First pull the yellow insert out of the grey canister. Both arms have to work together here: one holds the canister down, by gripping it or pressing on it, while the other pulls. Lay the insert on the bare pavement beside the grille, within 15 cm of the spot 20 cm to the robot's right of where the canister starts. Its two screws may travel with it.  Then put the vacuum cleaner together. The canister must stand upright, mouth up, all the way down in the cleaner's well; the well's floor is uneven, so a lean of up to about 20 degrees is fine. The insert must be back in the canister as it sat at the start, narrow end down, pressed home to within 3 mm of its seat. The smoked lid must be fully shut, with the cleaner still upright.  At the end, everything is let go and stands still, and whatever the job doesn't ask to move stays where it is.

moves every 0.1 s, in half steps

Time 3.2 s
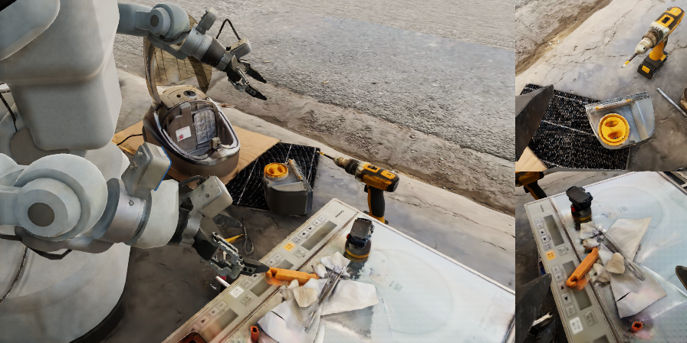C536 R508620365573561531541499409102e358568340 L511617503581559501500501400102e371579550

R503506519500496500495 L500506500501504502500
R507514537500490500495 L502512499502508504500
R510520557502486499490 L504516503504510503494e527450549
R512524565502484499492e535504458 L504516503504510503494e534438559
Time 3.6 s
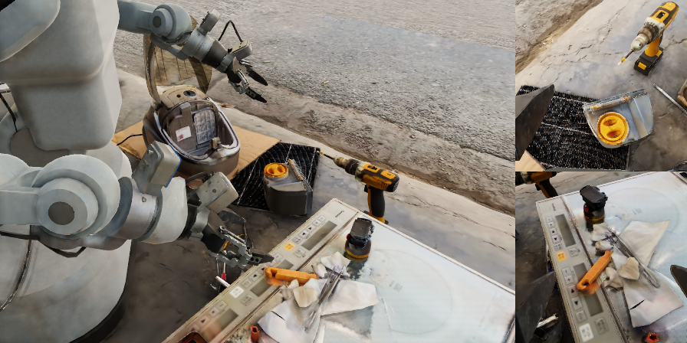C536 R509622374570561536547498412094e361570337 L511619502580560497495502400099e374574556

R510526571503484501488e541504453 L503524501505514506490
R508526572501484502492 L504530498505518506493
R510526571502484499489 L504530503505520506490e536444540
R512526570502482499492 L504530503505518506493e540442541
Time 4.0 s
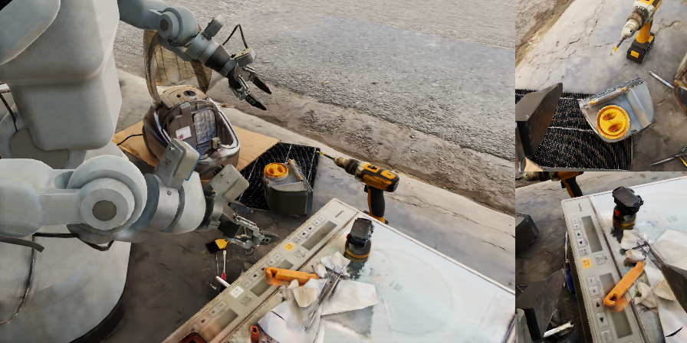C536 R511627388566561545557499418081e370573330 L512624501577563488482504402088e380564564

R511526568503482501488e556520464 L506530504508518507490
R511526568501484502492e560520464 L504532500506520508493
R511528568500484500489 L506530504507520505490
R509526569502484499492 L505530506507518505493e529476517
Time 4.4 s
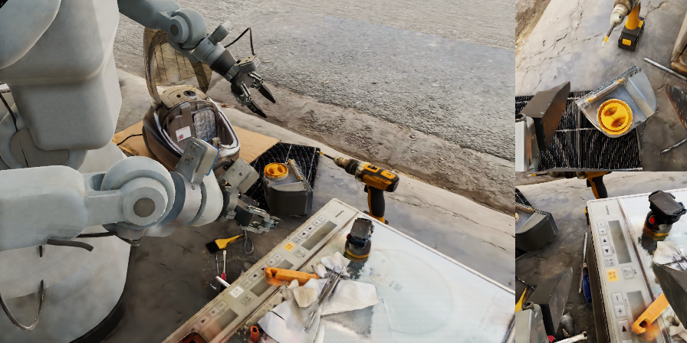C536 R514632402560560552566499425068e381577324 L512630501571567480467508406077e385560567

R511526568503484501488 L504532503505518506490e529478515
R511526568500482500492e567528483 L506530504505518506493
R511526568500482500489e571526485 L506530504506518508490
R511526568500484500492 L506530504505518506493
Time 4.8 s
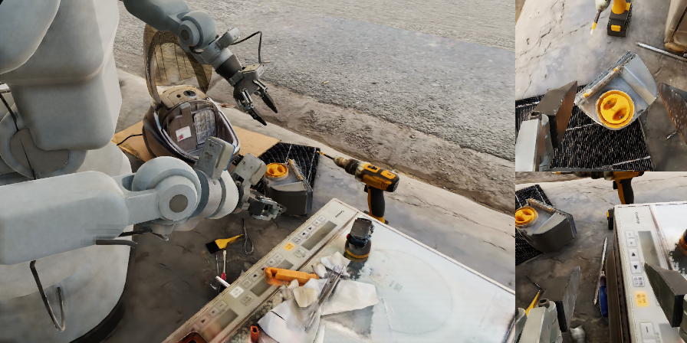C536 R516637416554560560574500433055e394583322 L513637500565572474454509412066e390558569

R513526567500484500488 L507528501504518505490e525500506
R511526568503484501492 L505530502505518506493e529500504
R511528568503484501489 L506528504505518506490
R511528568500484500492e566530512 L509530505505518506493
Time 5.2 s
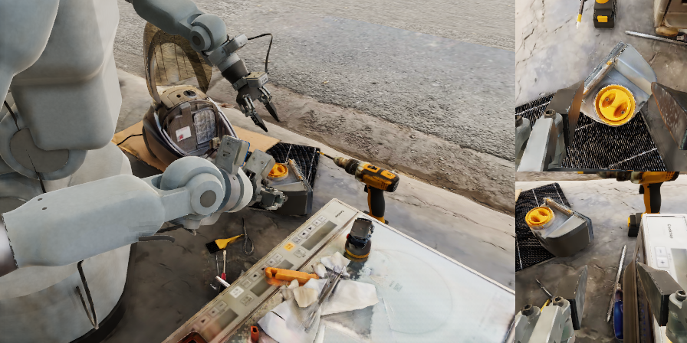C536 R518642430546559566582500442043e405591325 L513643500557575467441510420055e395559569

R511526568500482500488e569528513 L508530503505518506490
R512526565500482500492 L508528503505518506494
R513526567502484499488 L507530501505518506491
R512524570502484499492 L507530501505516506493e536506500
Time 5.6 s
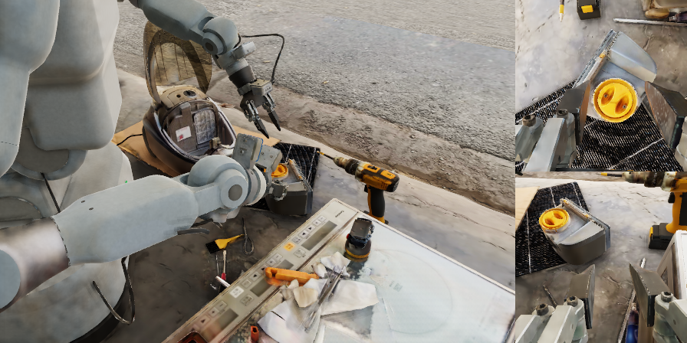C536 R520647444538559571588500452029e418597329 L514649500549579463430510429044e400562568

R511526568501484502488 L507530501505518506490e536504500
R513526567500484500492 L507528501505520506493
R513526567500484500489 L507528501505518506490
R511526568502484499492 L507528501505518506493
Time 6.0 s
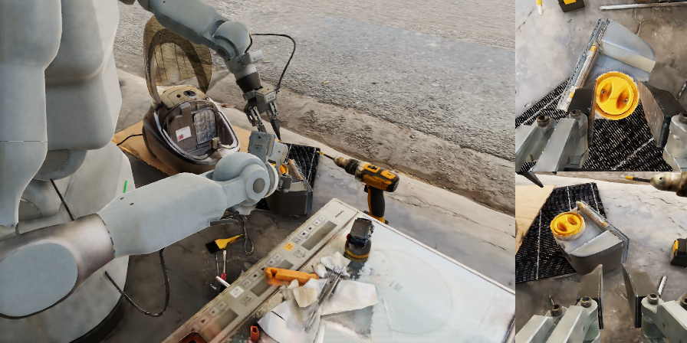C536 R522651458530558576593500463017e429602337 L514655500539583460420509440033e407564568

R513526567502484499490 L507530501505518506491
R510530566501484502493 L507530501505518506494
R511534564500486500488 L505532502504518507493
R512538561500488500491 L505532502505518506500
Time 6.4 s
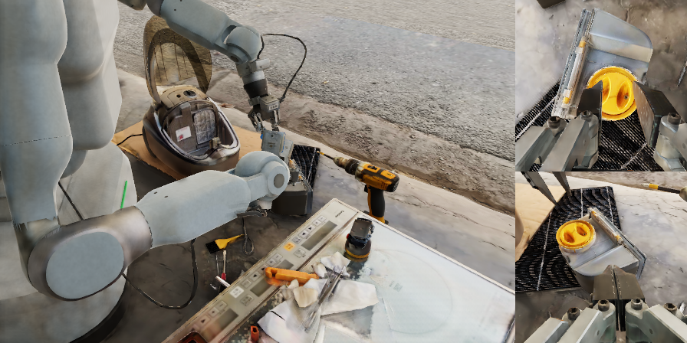C536 R524657472522557579596501473001e439606346 L514661500530586458412507452024e413568566

R508546556498490501500 L504532503505518506500
R510550553498492501500 L502532499505518506500
R507552546 L504532503505516506500
R505548533 L503526501503514505500
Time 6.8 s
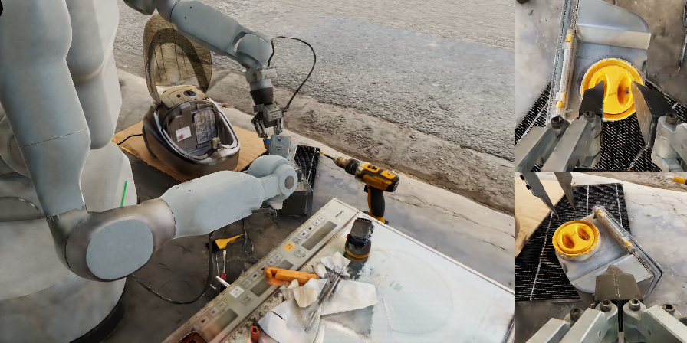C536 R526666482518558580597501477000e445609355 L514667499520588458407504464023e420570564

R505542524 L502520504502510504500
R504524513 L501512502
R504518512 L500512500503506501500
R502520513 L499512498503508501500
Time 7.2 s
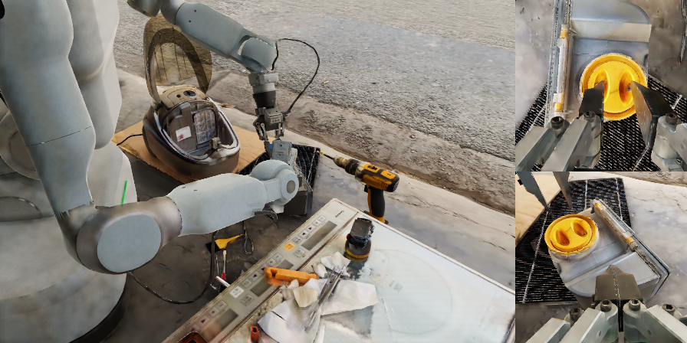C536 R527671485518558579597501477000e446610359 L514670500517589458405504469023e423571562

R500520513 L501510497501506502500
R501518511 L502508499501504502500
R503514510 L500508500501504502500
R500514509e514496502 L500508500
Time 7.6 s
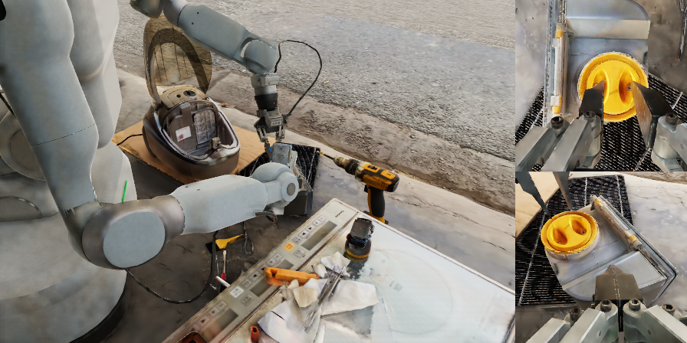C536 R527674487518558580597501477000e447610362 L514672500515590458404503472023e424572562

R500514509e516496501 L500506500501504502500
R501514506 L500506500
R500510504 L502504499
R500504504 L499504498
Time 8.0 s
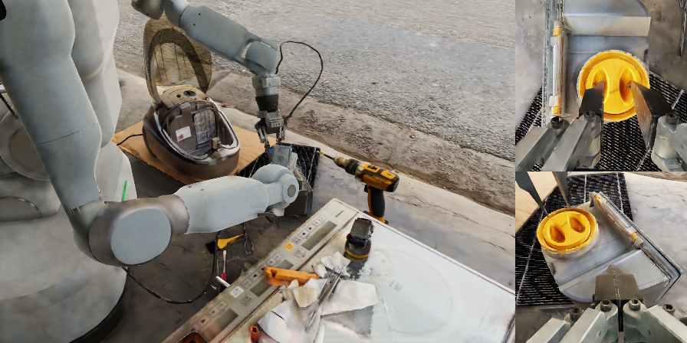C536 R527676488518558579597501477000e449609362 L514673500514590458404502474023e425572561

R499502503
Le509494500
Le507494501
hold
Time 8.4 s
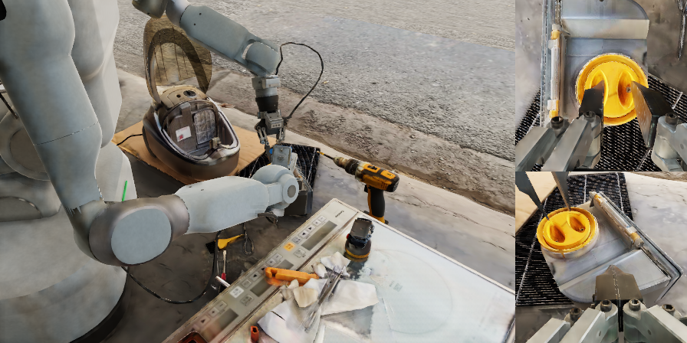C536 R527676488518558579597501477000e449609362 L514673499513590458403502474023e426572561

hold
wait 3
R503504501 L503506501501502502500
R506510499 L503512501499500503500
R506514499 L503518496
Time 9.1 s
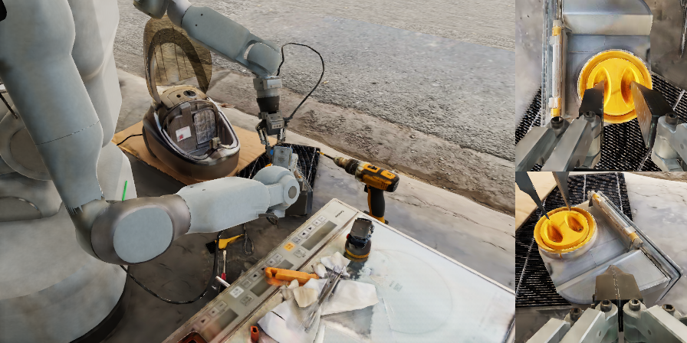C536 R528677488518558579597501477000e449610363 L515674500513590458403502474023e427572561

R504514498 L500520496
R500510500 L497520495
R499506498 L498514496498500501500
R499506498e513494494 L499514498
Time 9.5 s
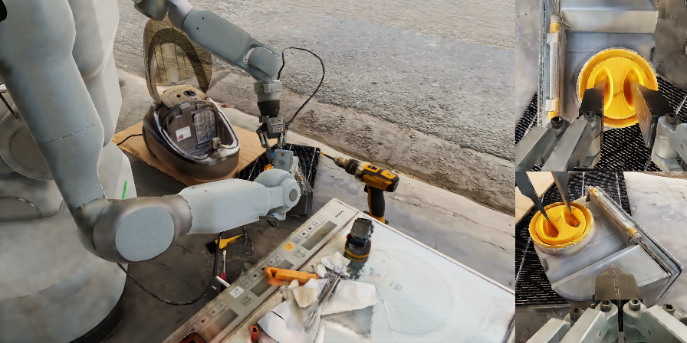C536 R528679489518558580597501477000e450609364 L515677500513590458403501474023e428573560

R500508500e513494494 L497516499
R500512496 L496516497
R500510496 L496516497
R500510496 L498512496
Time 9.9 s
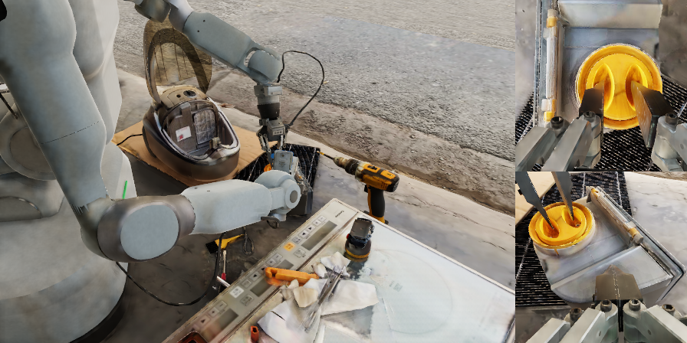C536 R528679489518557580597501477000e451609363 L515679500513590457404501474023e428574559

R499510494 L496508497499500503478
R497510495 L496504497499500503478
R497508495 L498502496500500500487
R497508495 L498502496500500500492
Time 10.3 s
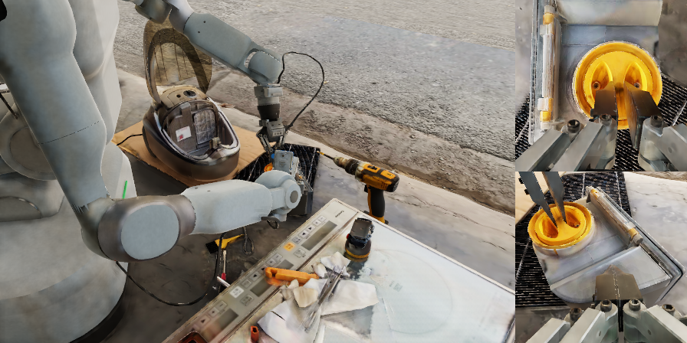C536 R528679489518557580597500477000e452609363 L515680500512590457404501474009e428575559

R497508495 L498500496500500500492
R497508495 L498500496500500500492
R497508495 L499500494
R497508495 L500502496
R498508496 L498502496
R498508496 L498500496
R497508495 L498500496
R497508495 L500502496
R498508496 L500500496
R498508496 L498500496
R497508495 L498502496
R497508495 L498502496
R498508496 L498500496
R498508496 L498500496
R497508495 L500502496
R497508495 L500502496
R498508496 L498500496
R498508496 L498500496
R497508495 L498500496
R497508495 L500500496
R498508496 L500502496
R498508496 L498502496
R497508495 L498500496
R497508495 L498500496
R498508496 L498500496
R498508496 L500500496
R497508495 L500502496
R497508495 L498498496
R498508496 L498494496
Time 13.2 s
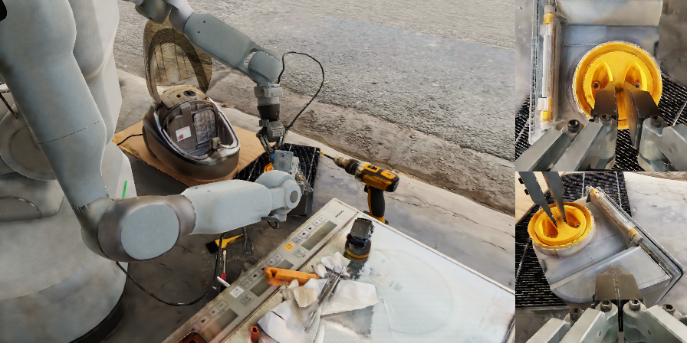C536 R528679489518557580597500477000e452609363 L515680500512590458404501473009e428575559

R498508496 L499488494
R497508495 L497480495
R497508495 L499466494
R498508496 L502456495
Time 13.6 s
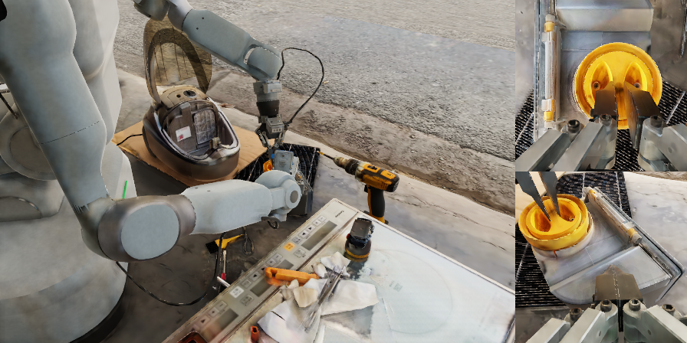C536 R528679489518557580597501477000e452609363 L514676500512590458404500474009e427573560

R497508495 L505448496
R497508495 L503446496
R498508496 L503466496
R498508496 L505486496
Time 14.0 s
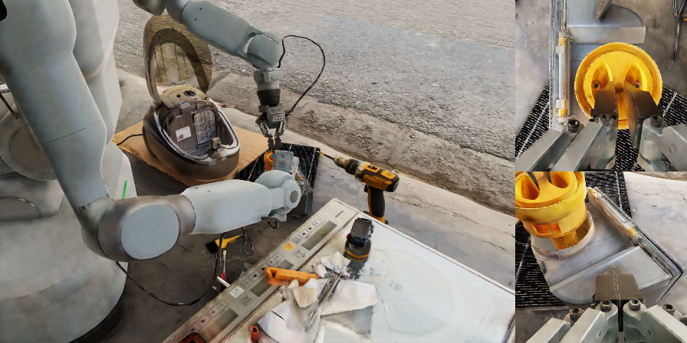C536 R528679489518557580597501477000e452609363 L514668499512590458403501474009e426570562

R497508495
R497508495
R498508496
R497508495
R497508495
R498508496
R497492490 L500484500
R497476484 L500468500
R492452466 L504444494
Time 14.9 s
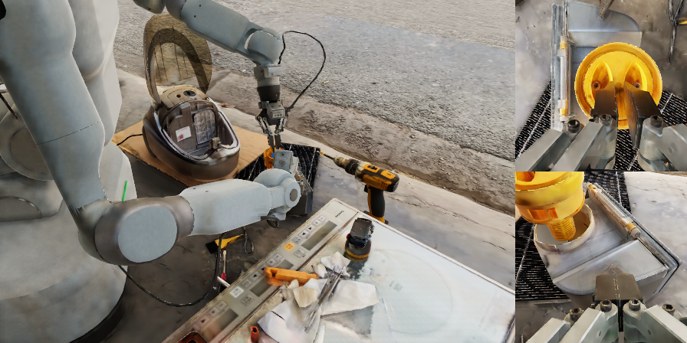C536 R527677486518559579597501477000e451608360 L514664499512590458404500474009e426569563

R490432453 L505430487500498500492
R491440442 L507440463499492498492
R489452441 L508458447499488498492
R486460440 L502480432498488501492
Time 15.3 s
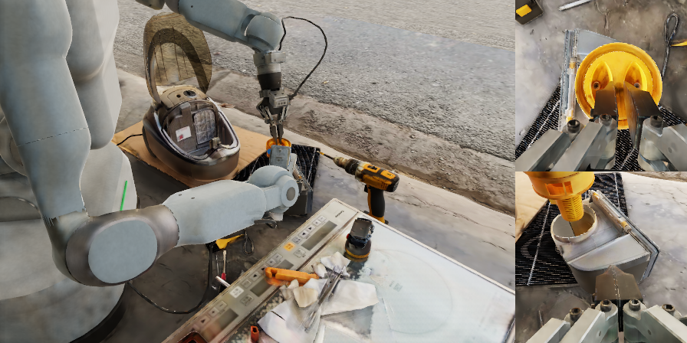C536 R525668474518559579597501477000e447605348 L516653492515590459406500466009e426567564

R490458438 L501494426497486499492
R490458438 L501500426497484499492
R488458439 L500502427498484501492
R488456439502500499514 L501502426498484501492
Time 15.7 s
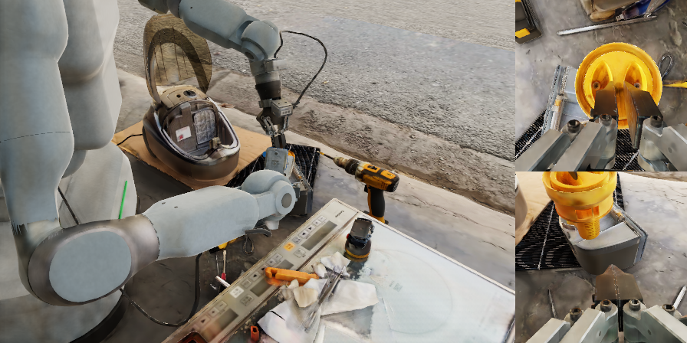C536 R522661461518559579597501477001e442600337 L518652475520588458411498454009e432567562

R489454441502498499511 L500508442504488500492
R494470465501500497509 L498510474506494499492
R494468465501500497530e478484473 L497516470503494501492e542474490
R487458455502500499529 L501524462501488502492e545484482
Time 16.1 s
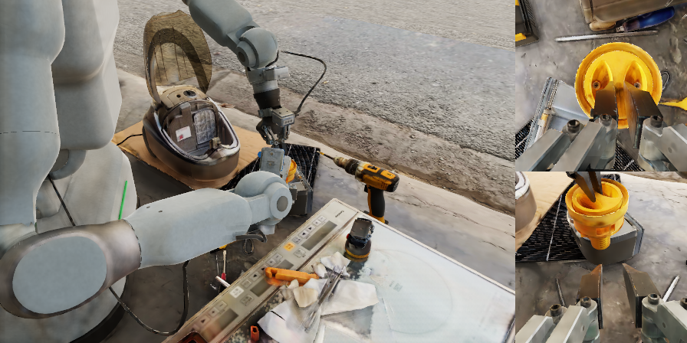C536 R520657454517558579597501478019e439596330 L518654469523589461415499447009e442557562

R497462453502500499520 L500522464502492499492
R493462454502500499537 L499530476502492499492
R490456447502500499532 L498542479501488502492e522514480
R490456449501500497522 L496544478499490503492e526506480
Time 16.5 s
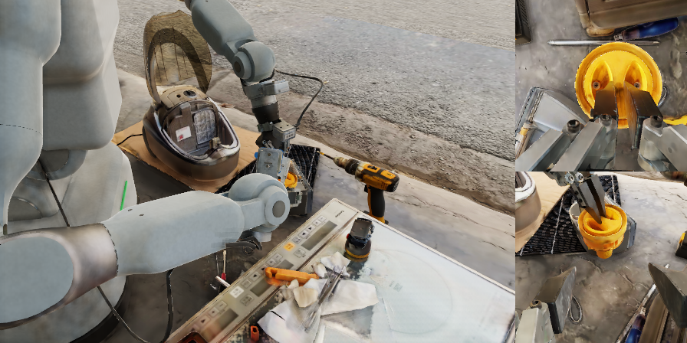C536 R518649442518558579597502477066e434588321 L519661461526589463420499440009e448559558

R490456452501500497537 L500546491500492500492
R488454448501498497532 L502550499500490500492
R491458451501498497522 L496550497501492502492
R497474475502500499507 L496558495501490502492e523508480
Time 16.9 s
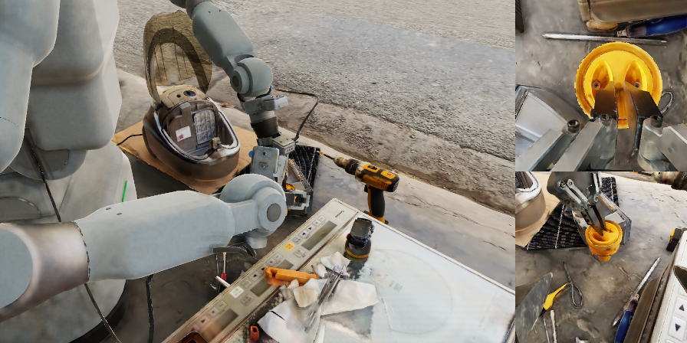C536 R516642432518558579597501477100e431580313 L520670460529589464424498435009e451563555

R497488495 L500564496500488500492e528508475
R499492503 L495546504
R501490502 L498540505501496502492
R501490502 L499542498500494500492
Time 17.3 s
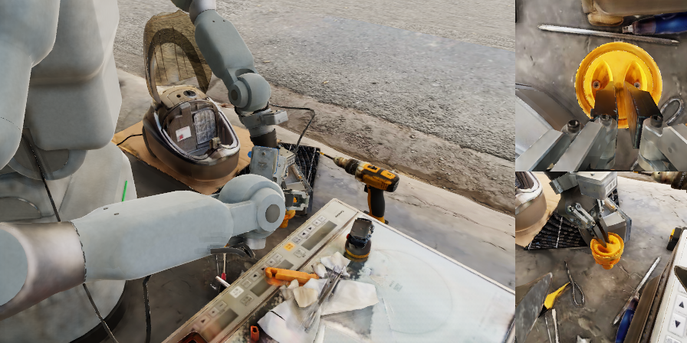C536 R516642432518558579597502477100e430579313 L520678459531589466428499431009e454564551

R501492502 L496544500e518508482
R501492502 L493534499501496502492e520498486
R501492502 L501526506
R501492502 L504520503
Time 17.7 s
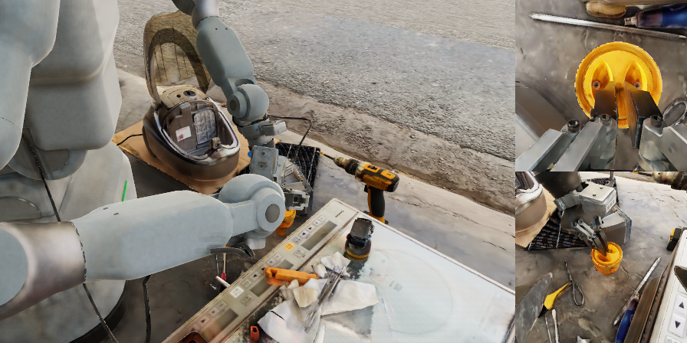C536 R516642432518558579597502477100e430579313 L520684459531589467429498429009e457565549

R501492502 L501520502
R501492502 L496520500
R501494502 L496518502e513494491
L496518502e515492490
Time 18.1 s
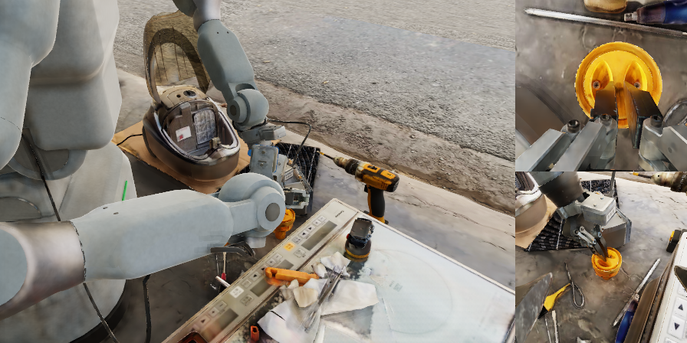C536 R516641432518558580597501477100e430579313 L519688459531589467429498429009e458566547

L500516504
L502512504
L500508500500500500514
L497504499500500500514
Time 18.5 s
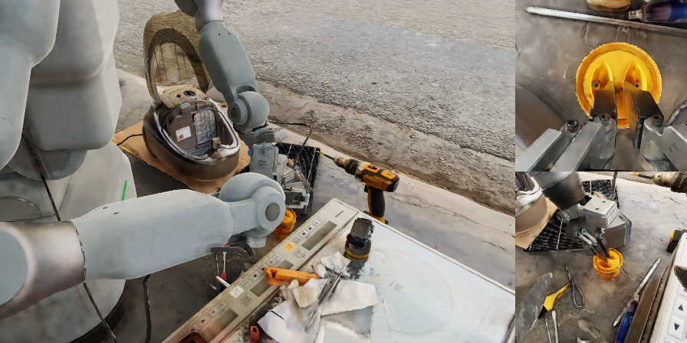C536 R516641432518558580597501477100e430579313 L520689459531589467429498429014e459566546

L496504500500500500512
L496504500
L496504502
L496504502
L496504502
L496504502
L496504502
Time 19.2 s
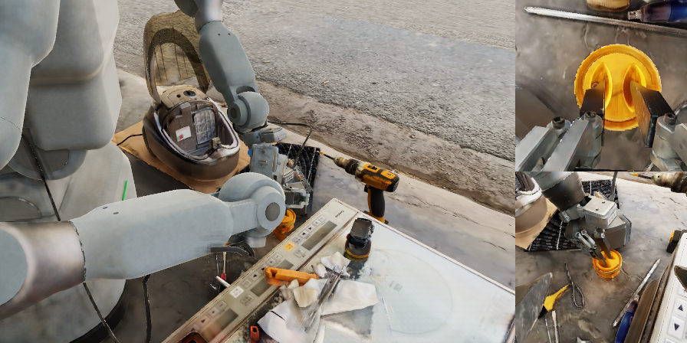C536 R516641432518558580597501477100e430579313 L520689459531589467429498429022e459566546

L497502499
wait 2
L498490501
L498480501
L503456501500504500500
